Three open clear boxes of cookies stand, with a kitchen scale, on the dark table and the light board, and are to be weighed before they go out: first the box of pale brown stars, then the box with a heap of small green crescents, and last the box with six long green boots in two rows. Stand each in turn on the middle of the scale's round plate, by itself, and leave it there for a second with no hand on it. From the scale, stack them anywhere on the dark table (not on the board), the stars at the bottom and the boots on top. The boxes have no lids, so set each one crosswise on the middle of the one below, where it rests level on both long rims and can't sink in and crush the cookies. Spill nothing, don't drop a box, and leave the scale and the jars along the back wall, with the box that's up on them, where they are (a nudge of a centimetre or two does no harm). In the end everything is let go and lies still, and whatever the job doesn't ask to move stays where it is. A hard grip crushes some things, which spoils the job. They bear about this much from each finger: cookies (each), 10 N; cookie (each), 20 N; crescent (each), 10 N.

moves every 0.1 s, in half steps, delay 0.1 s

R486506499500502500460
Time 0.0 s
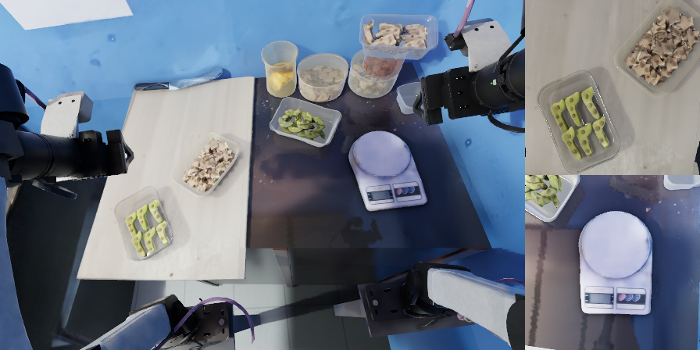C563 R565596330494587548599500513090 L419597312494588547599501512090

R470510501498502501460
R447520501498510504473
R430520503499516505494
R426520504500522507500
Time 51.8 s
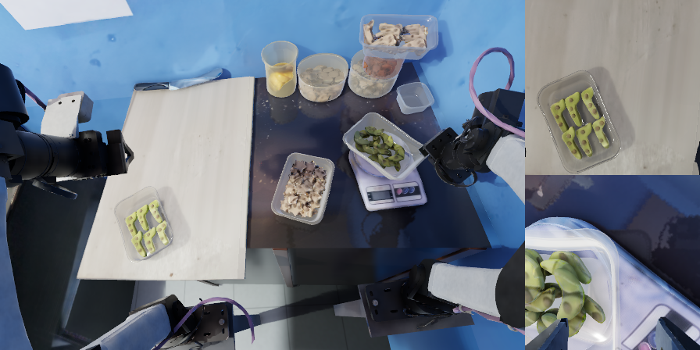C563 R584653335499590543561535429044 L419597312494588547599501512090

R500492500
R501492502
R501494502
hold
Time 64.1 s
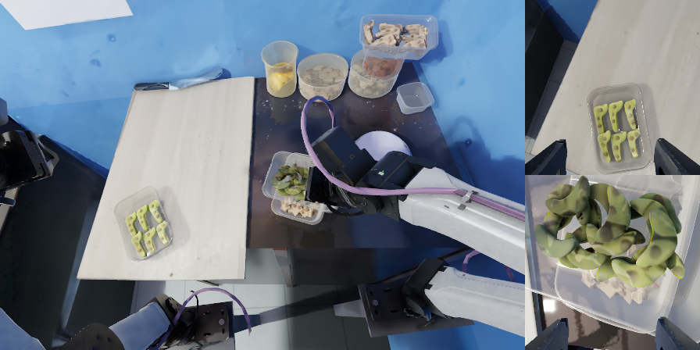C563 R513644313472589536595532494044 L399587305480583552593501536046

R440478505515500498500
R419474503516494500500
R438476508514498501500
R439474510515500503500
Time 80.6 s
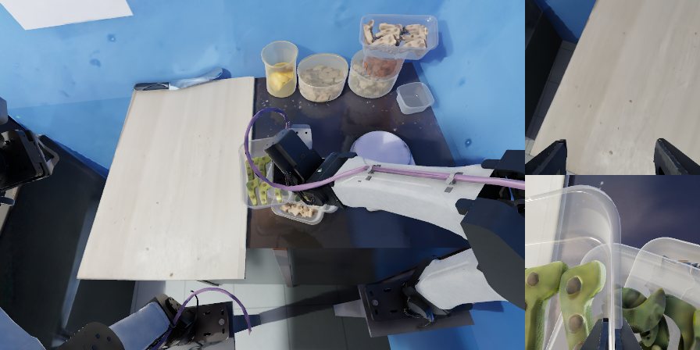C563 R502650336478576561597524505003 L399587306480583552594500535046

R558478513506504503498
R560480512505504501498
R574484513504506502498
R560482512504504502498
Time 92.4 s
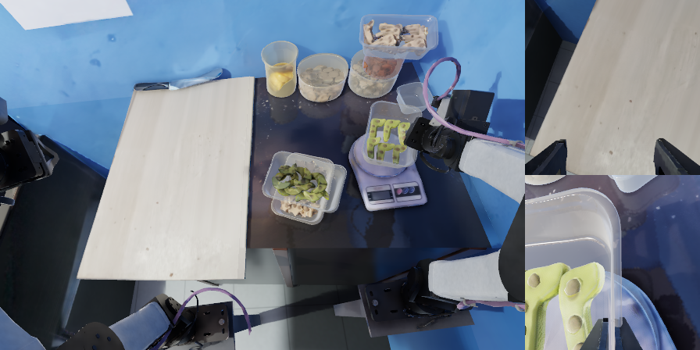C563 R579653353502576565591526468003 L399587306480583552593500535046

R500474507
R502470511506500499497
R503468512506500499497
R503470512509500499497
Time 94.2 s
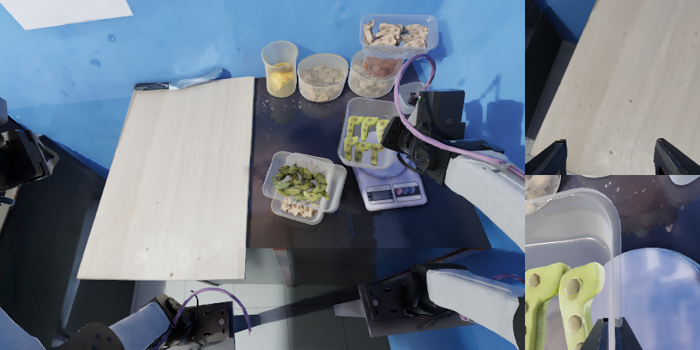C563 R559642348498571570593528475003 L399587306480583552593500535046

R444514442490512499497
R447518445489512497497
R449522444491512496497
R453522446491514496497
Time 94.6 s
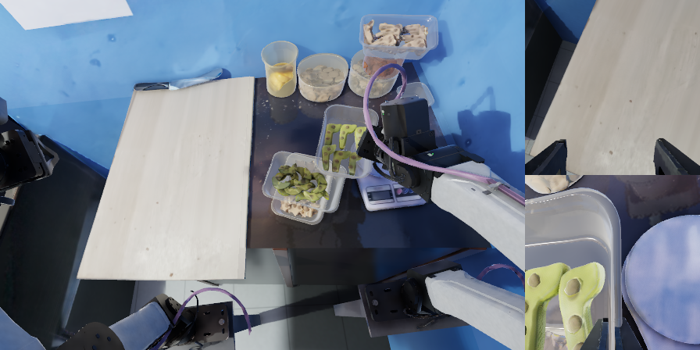C563 R545640342496572569593528476003 L399587306480583552593500535046

R455520450493514495497
R456522452493514495497
R453520455494514494497
R454518460497514495497
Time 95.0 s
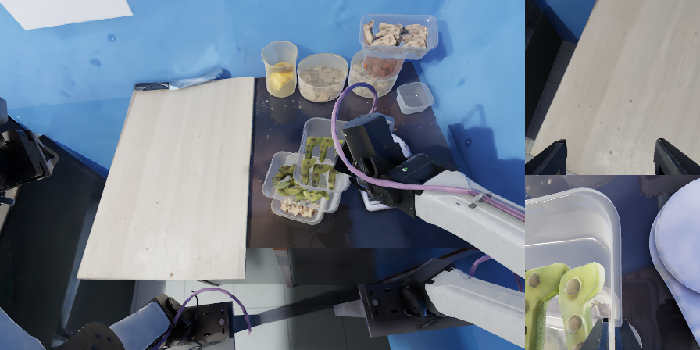C563 R533641334496574568593528476003 L399587306480583552593500535046

R478514478499516494497
R490522487499516494497
R495528491500516493498
R492534491500512493498
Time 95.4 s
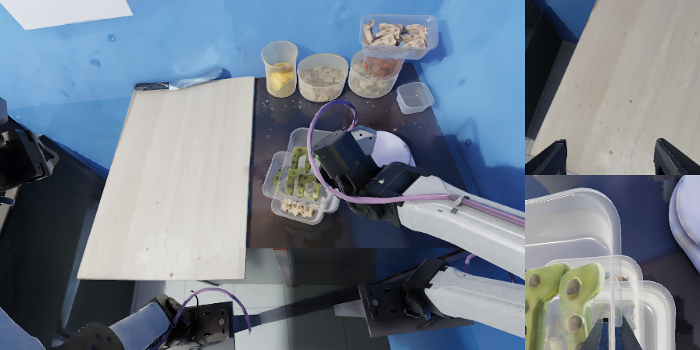C563 R527643330498574567592527473003 L399587306480583552593500535046

R490532490501508495498
R495528496502510496498
R502526496501510495498
R508532498500508493498
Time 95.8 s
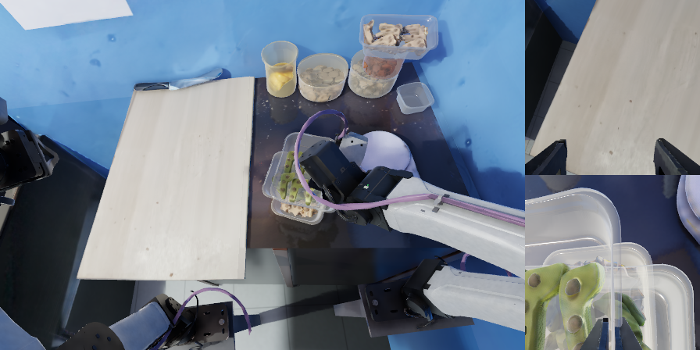C563 R523646328498574567592528472003 L399587306480583552593500535046

R515534498500506493497
R518536499501506490498
R520540498499504491498
R518538499499504491498
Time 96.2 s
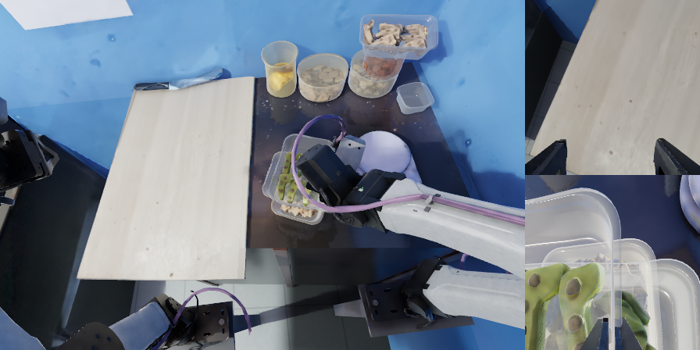C563 R522648328498574567591528471003 L399587306480583552593500535046

R517532497499504491497
R517526497499504491497
R517522497499504491497
R519522496498504489498
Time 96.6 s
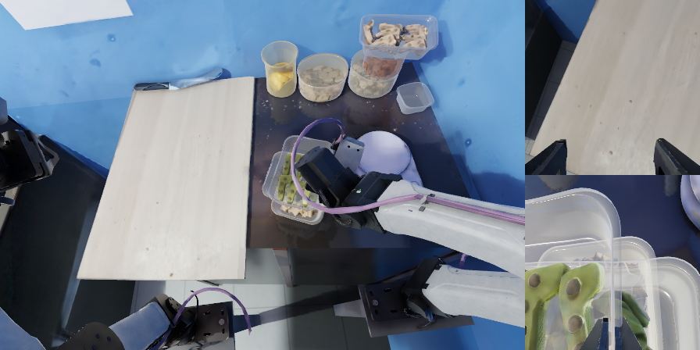C563 R522649329498574568591529471003 L399587306480583552593500535046

R519524496498504489497
R519524496498504489497
R518520494499504491497
R512512497499502494497
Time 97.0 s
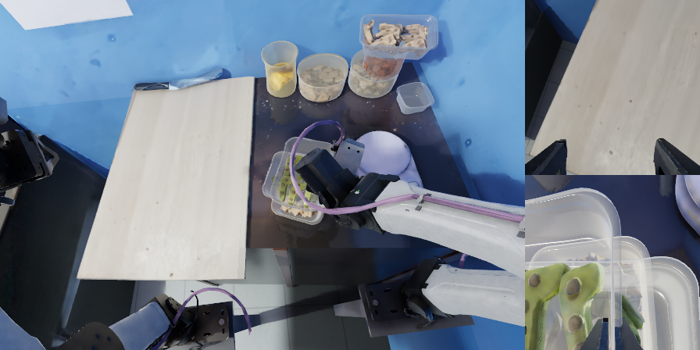C563 R524652328501574567592526470003 L399587306480583552593500535046

R504502500
hold
hold
R502500499499500498540
R502500499499500498540
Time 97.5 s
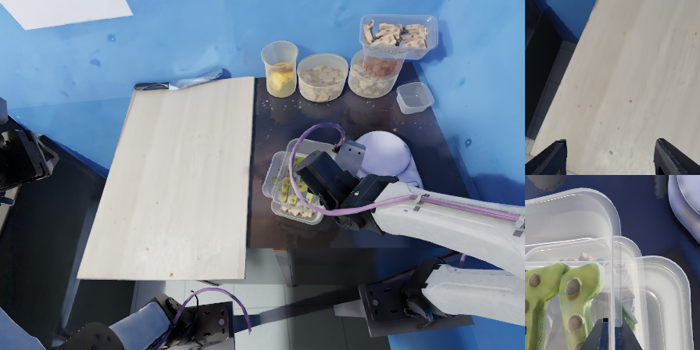C563 R524652328502574567592525470015 L399587306480583552593500535046

R502500499499500498540
R502498499499500498521
R503486498499500498514
R507474496
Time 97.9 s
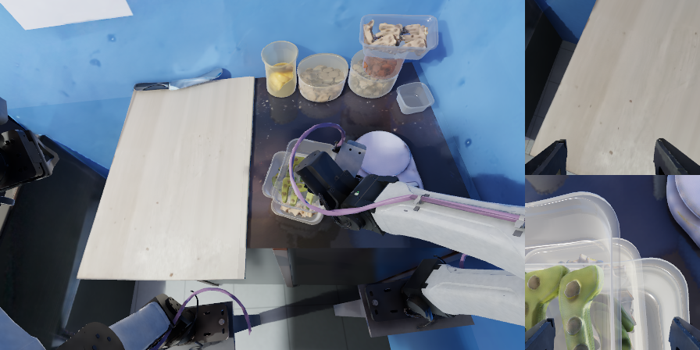C563 R525652328503574568592525469062 L399587306480583552593500535046

R515438489
R518398487
R514380460
R510388429
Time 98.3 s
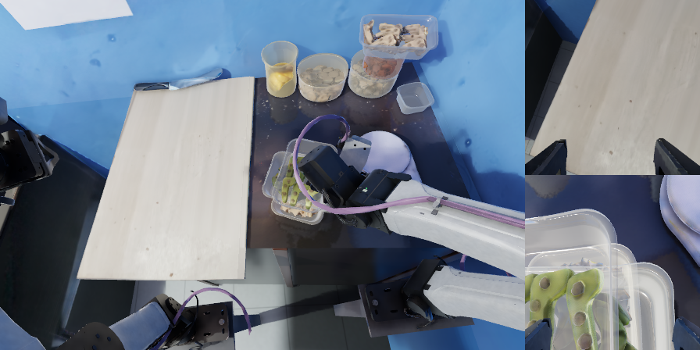C563 R526640327501572569591527470062 L399587306480583552593500535046

R510430413493500495500
R516464419491502492500
R522482439492508491500
R520484451494508494500
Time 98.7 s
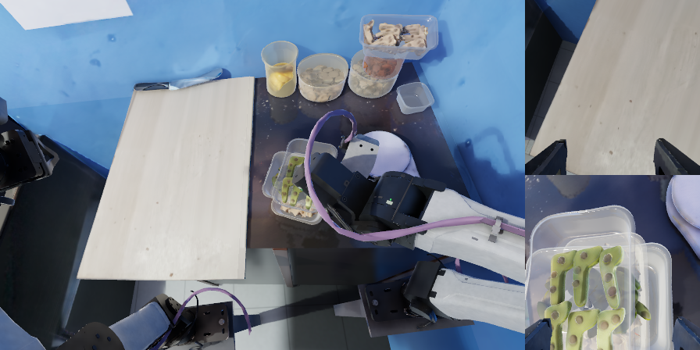C563 R523631315500573568593525473062 L399587306480583552593500535046

R516476463499508498500
R513474474500506500500
R512476477501506502500
R510478481
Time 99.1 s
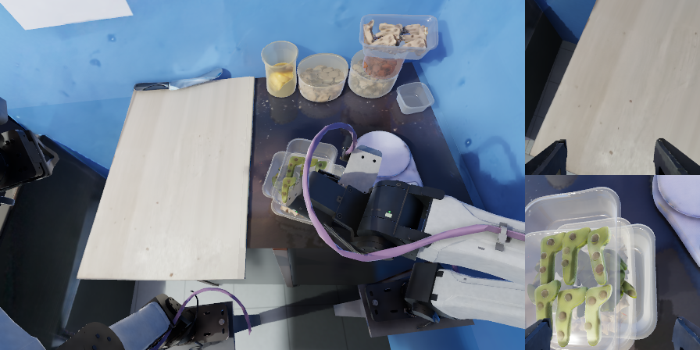C563 R524630310502574567593524471062 L399587306480583552593500535046

R507478480
R508478482
R506478483
R507480489
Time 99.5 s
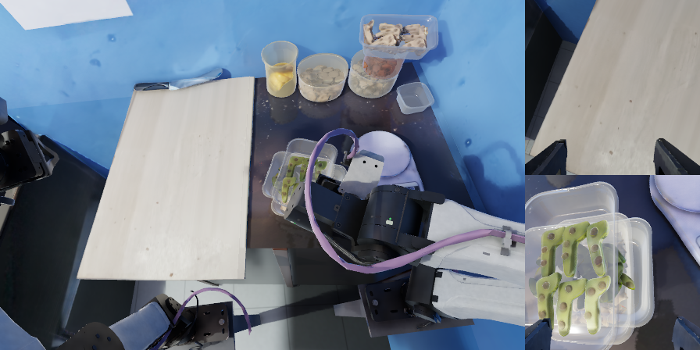C563 R524629307502574567592524471062 L399587306480583552593500535046

R508482493
R510484497
R508486498
R506486499
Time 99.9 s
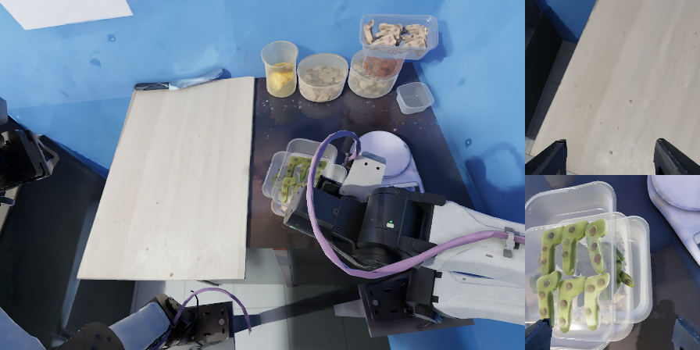C563 R524628307502574567592524470062 L399587306480583552593500535046

R506486499
R504488500
R503492498
R503496498
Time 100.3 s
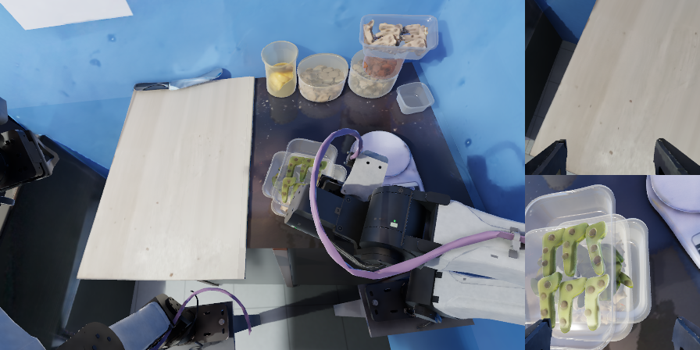C563 R524627307502574568592525470062 L399587306480583552593500535046

hold
hold
hold
hold
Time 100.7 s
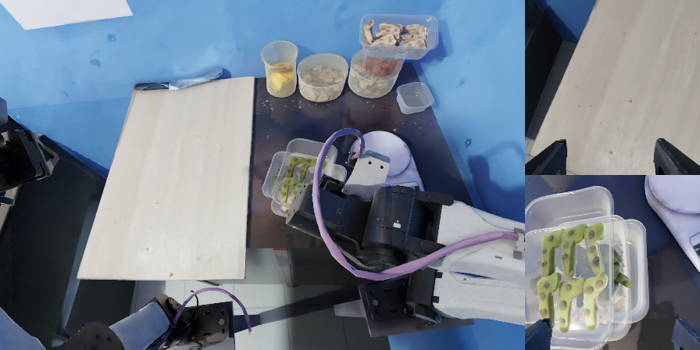C563 R525626307503574568592525470062 L399587306480583552593500535046

hold
hold
hold
hold
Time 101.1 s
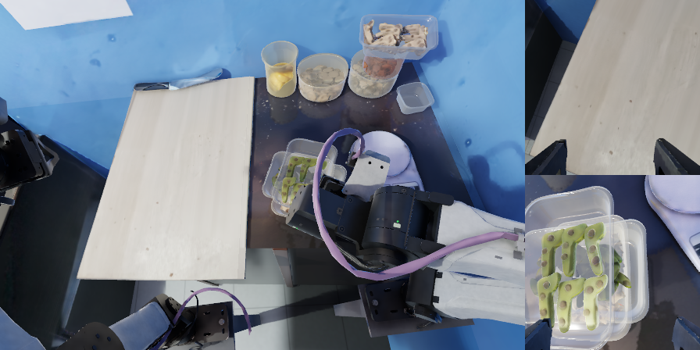C563 R525626307503574568592525470062 L399587306480583552593500535046

hold
hold
hold
hold
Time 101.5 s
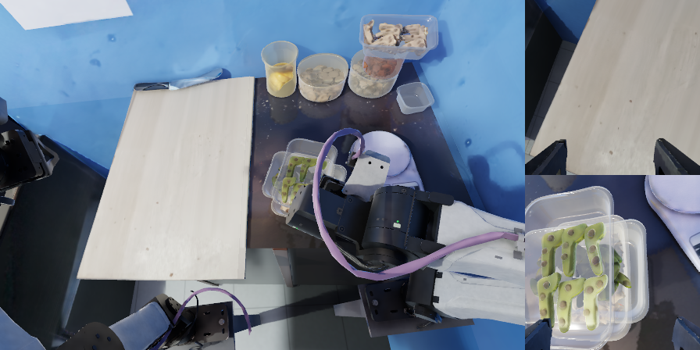C563 R525626307503574568592525470062 L399587306480583552593500535046

hold
hold
hold
hold
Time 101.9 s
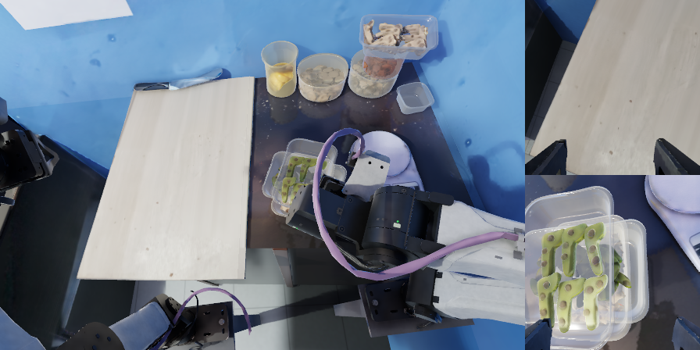C563 R525626307503574568592525470062 L399587306480583552593500535046

done
